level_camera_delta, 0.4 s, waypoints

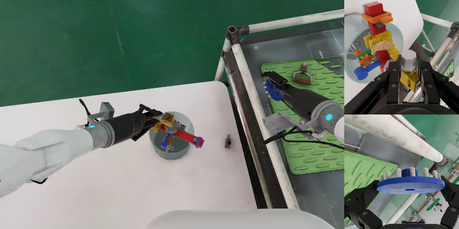R 300 726 411, -19 68 71, -65 -63 42, 88. L -47 821 349, 53 69 50, 31 -70 64, 22. Camera 1037, 0 92 40, 100 0 0

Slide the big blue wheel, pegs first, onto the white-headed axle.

R440476486478521530459 L500500500500500500478
